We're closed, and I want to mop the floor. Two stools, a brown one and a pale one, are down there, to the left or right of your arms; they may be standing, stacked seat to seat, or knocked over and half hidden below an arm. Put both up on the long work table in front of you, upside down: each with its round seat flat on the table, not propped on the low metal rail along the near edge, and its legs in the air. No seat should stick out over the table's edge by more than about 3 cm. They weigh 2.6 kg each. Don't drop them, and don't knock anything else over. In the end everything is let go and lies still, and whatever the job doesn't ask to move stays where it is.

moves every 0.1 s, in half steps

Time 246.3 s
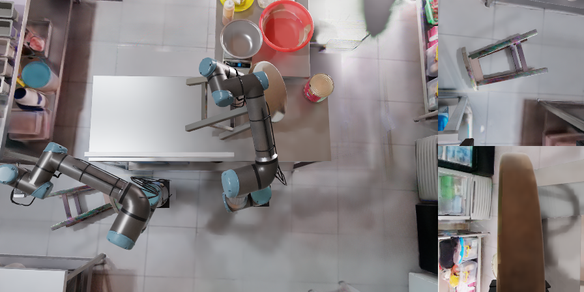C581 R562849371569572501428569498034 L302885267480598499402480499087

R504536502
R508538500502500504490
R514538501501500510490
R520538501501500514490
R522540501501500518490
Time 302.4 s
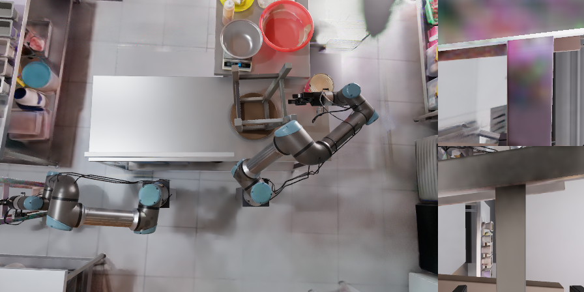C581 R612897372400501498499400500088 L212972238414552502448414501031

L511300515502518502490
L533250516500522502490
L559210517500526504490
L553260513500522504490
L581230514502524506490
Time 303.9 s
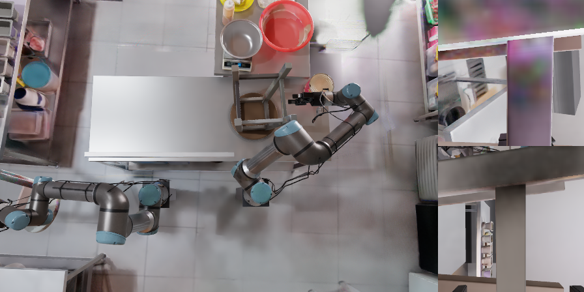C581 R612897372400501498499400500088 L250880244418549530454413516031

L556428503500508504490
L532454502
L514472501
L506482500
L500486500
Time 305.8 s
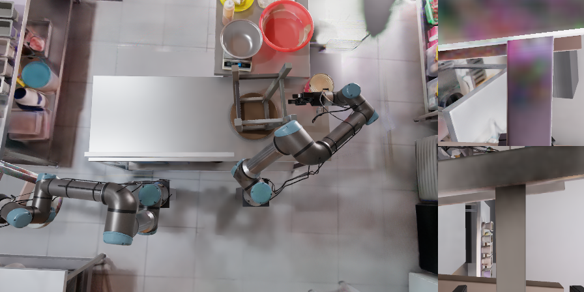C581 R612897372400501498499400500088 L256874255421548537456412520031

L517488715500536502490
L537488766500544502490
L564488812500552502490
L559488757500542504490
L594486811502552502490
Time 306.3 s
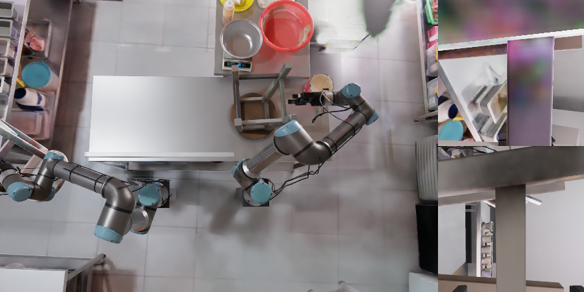C581 R612897372400501498499400500088 L262874296432549554462413530031

L576486732502538502490
L620486786502550502490
L597486719502538502490
L648486776502552502490
L619486712502540502490
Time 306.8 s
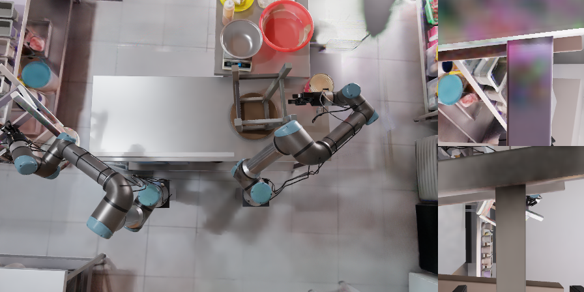C581 R612897372400501498499400500088 L278874334446549569469413538031

L677486765502552502490
L642486703502540502490
L702486748502552502490
L661486690502540502490
L723484725504552502490
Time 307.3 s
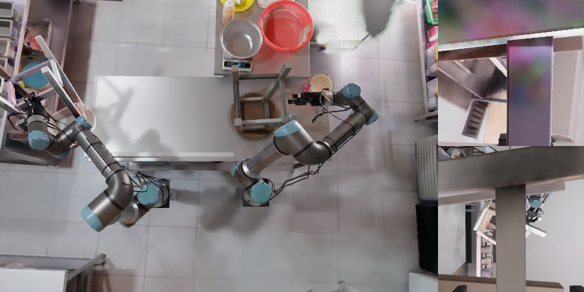C581 R612897372400501498499400500088 L303874368464549579479413544031

L676484671504540502490
L736484698504550502490
L685484647504538502490
L740486666502546502490
L686486624502536502490
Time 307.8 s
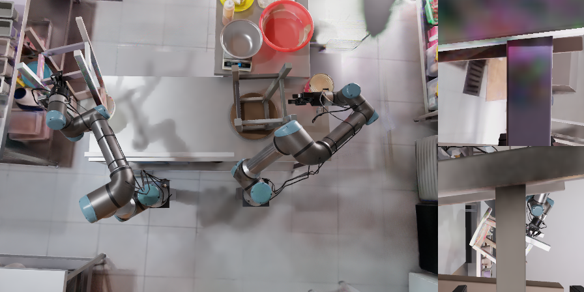C581 R612897372400501498499400500088 L334874394483548586490412547031

L733486636502544502490
L679488599502534500490
L717488605502540500490
L737486602504542500490
L692486580504534500490
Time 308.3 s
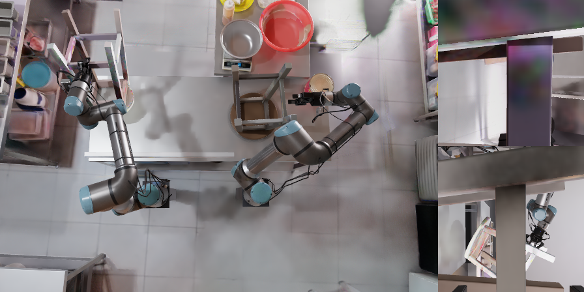C581 R612897372400501498499400500088 L366874411500549587500413549031

L697486572504534500490
L673486557504528500490
L640488545502524500490
L599488531502516500490
L559488519502510500490
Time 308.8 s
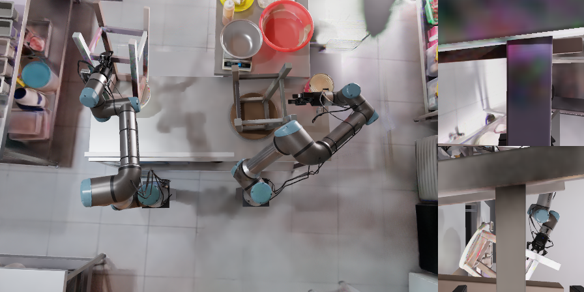C581 R612897372400501498499400500088 L390873418513548587506412548031

L531490512
L514488509
L506488506
L502488506
L502488504
L500488504
L500488504
L500488504
L500488504
L500488504
L500488504
L500488504
L500500504
L500512504
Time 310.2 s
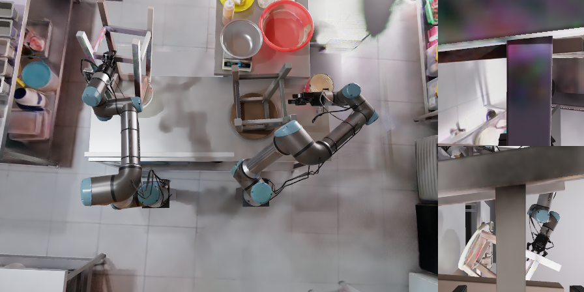C581 R612897372400501498499400500088 L393874419514548586507413548031

L500524504
L500532506
L500530506
L498528498510500501490
L497526490516500499490
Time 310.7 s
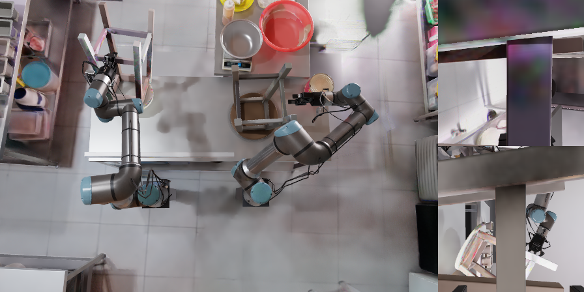C581 R612897372400501498499400500088 L393879419514548587507412547031

L495524482522500497490
L495518484520500497490
L493512478516500497490
L493506472514500499490
L492502466512500499490
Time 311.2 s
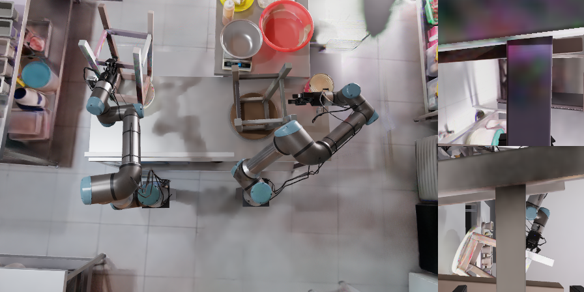C581 R612897372400501498498400500088 L392883415515540590506409540031

L492498460510500499490
L490494457512500499490
L490494455510500499490
L492494464510500499490
L492494462510500499490
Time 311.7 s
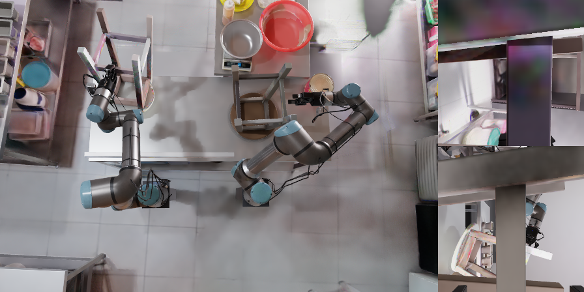C581 R612897372400501498498400500088 L391884409515537592505407536031

L492494462510500499490
L492494460510500501490
L490494457510500501490
L490494455510500501490
L490496455510500499490
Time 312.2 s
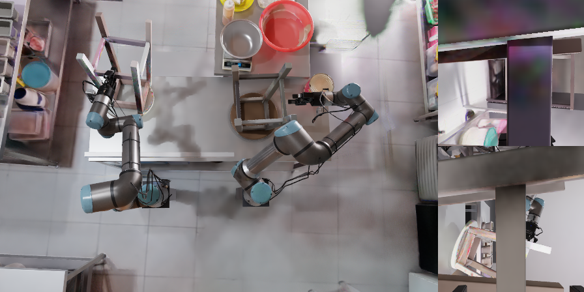C581 R612897372400501498498400500088 L390885402515533593505406533031

L492494462510500499490
L492496462510500499490
L492496462510500499490
L492498460512500499490
L490498457512500499490
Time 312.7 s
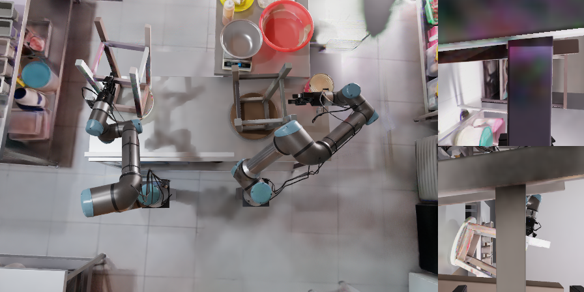C581 R612897372400501498498400500088 L389886396516530594504404529031

L490500455512500499490
L492498462510500501490
L492500462510500501490
L492500460510500501490
L492502460512500499490
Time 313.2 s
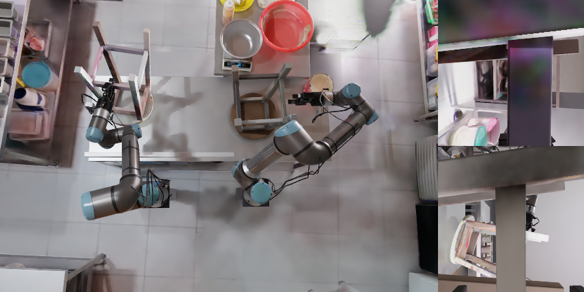C581 R612897372400501498498400500088 L388887389516525595504403525031

L490504457512500499490
L490504455512500499490
L490504455512500499490
L492502466510500499490
L492502466510500499490
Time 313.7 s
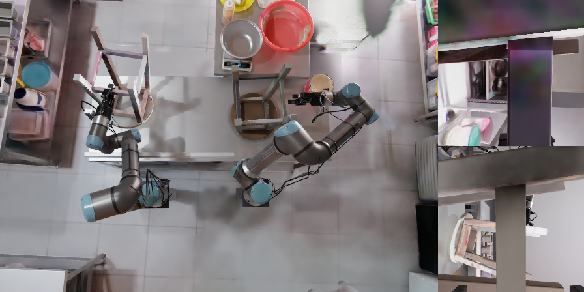C581 R612897372400501498498400500088 L387889383516520597503402520031

L492504466510500499490
L492506462510500501490
L492508460510500501490
L490510459510500499490
L490512457512500499490
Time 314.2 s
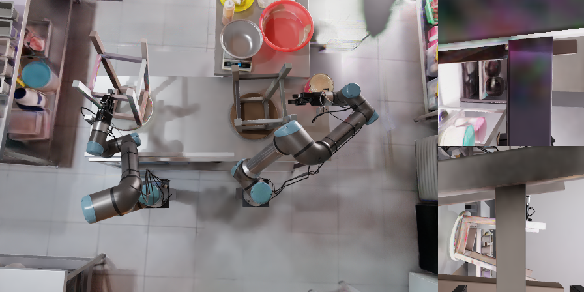C581 R612897372400501498498400500088 L386890376516516597502401516031

L490512459512500499490
L490512461512500499490
L492512464510500499490
L492512466510500499490
L492510470508500498490
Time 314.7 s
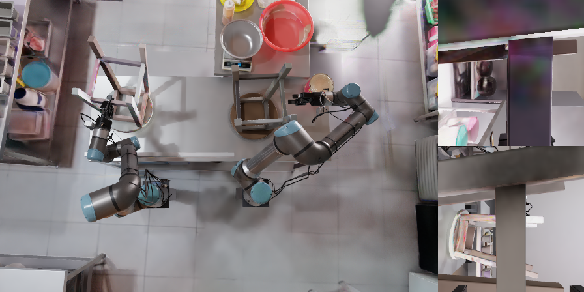C581 R612897372400501498498400500088 L385892370516510598501401510031

L493510474508500498490
L493510476508500500490
L493508480506500500490
L495508482506500500490
L493508484
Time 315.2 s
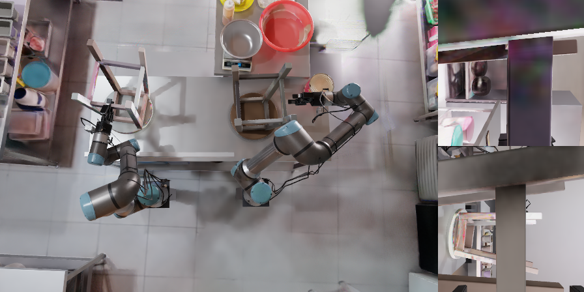C581 R612897372400501498498400500088 L384894366516507598501400507031

L495506486506500500490
L495506488
L495506488
L495504490
L494504492504500498490
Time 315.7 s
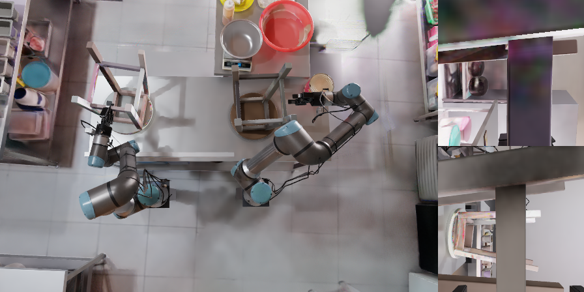C581 R612897372400501498498400500088 L384895364516505599501400505031

L494504494
L494504494
L496504496
L496504496
L496504496
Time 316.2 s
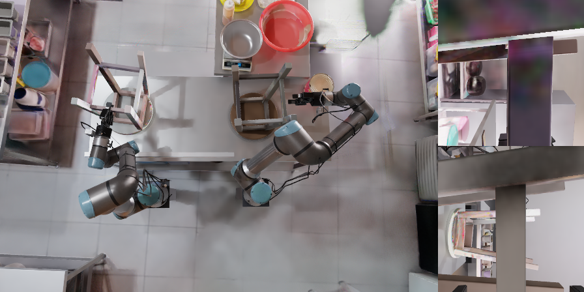C581 R612897372400501498498400500088 L384895362516504599500400504031

L496504496502500500490
L496504496
L496504496504500500490
L496504496
L496504496
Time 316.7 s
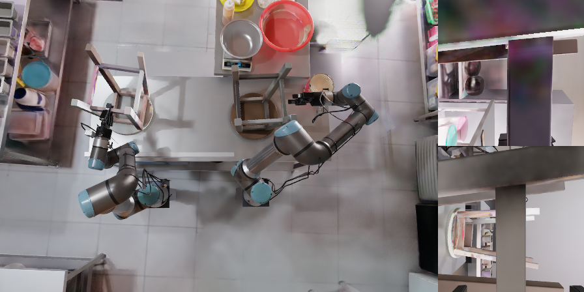C581 R612897372400501498498400500088 L384896361516503599500400503031

L496504496
L496504498
L496502500502500500540
L496502502502500500540
L496502502502498500540
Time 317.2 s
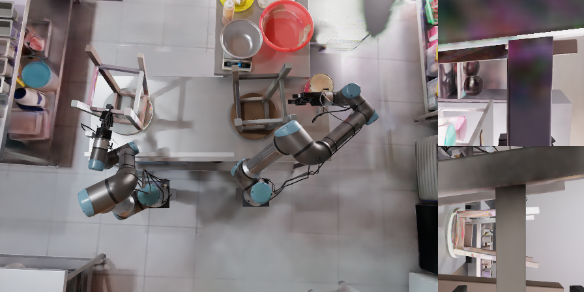C581 R612897372400501498499400500088 L384896360517502599500400502036

L496500504500500500540
L496502504500500500540
L498502504500500500531
L498504504498500500517
L498504504498500500517
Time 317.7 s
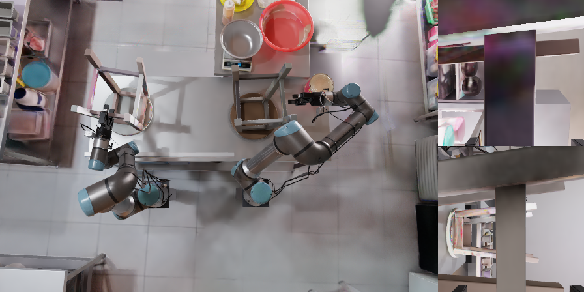C581 R612897372400501498499400500088 L383896360516501599501400501084

L498504502498500500507
hold
hold
hold
hold
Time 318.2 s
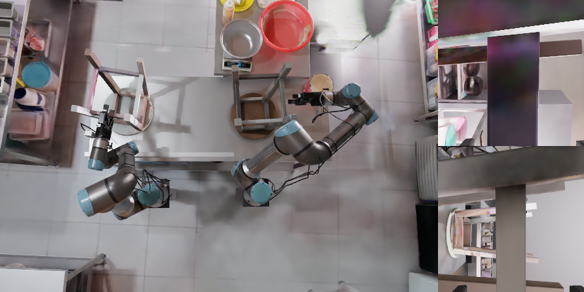C581 R612897372400501498499400500088 L383896361516502599501400502087

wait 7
L493498476
L482498421
L477496369
L479498355
L486498383
L492498421
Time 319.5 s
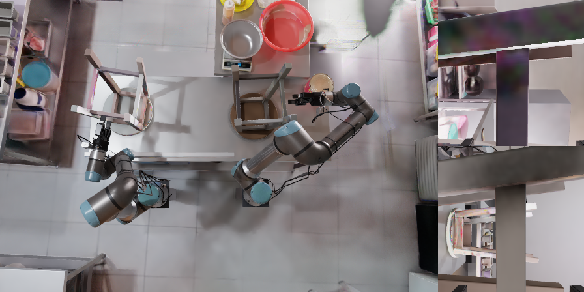C581 R612897372400501498499400500088 L380896345516502599500400502087

L496500458
L499500480
L501500490
L500500496
hold
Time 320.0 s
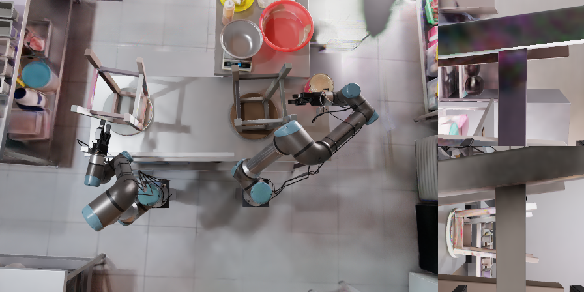C581 R612897372400501498499400500088 L380896341516502599500400502087

hold
hold
hold
hold
hold
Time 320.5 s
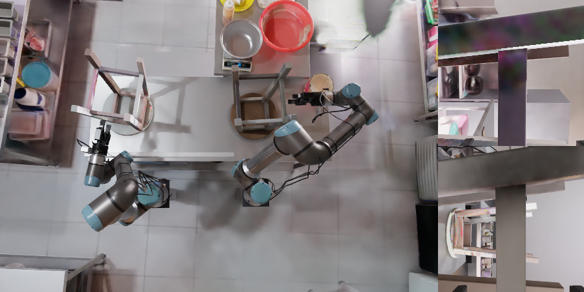C581 R612897372400501498499400500088 L380896341516502599501400502087

hold
hold
hold
hold
hold
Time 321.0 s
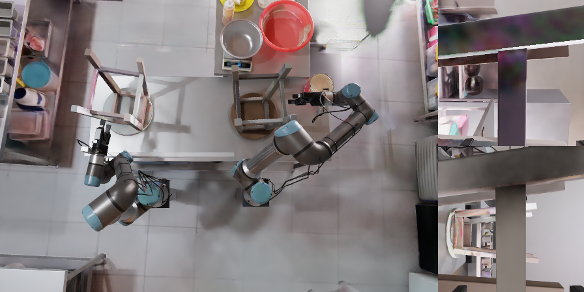C581 R612897372400501498499400500088 L380896341516502599501400502087

hold
hold
hold
hold
hold
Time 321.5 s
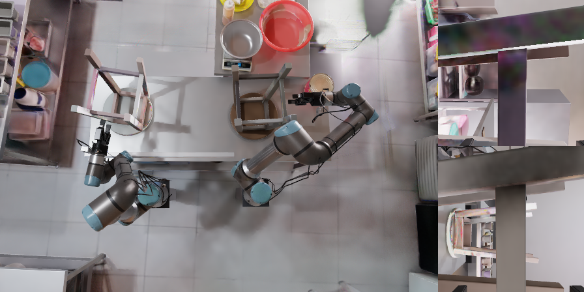C581 R612897372400501498499400500088 L380896341516502599501400502087

done
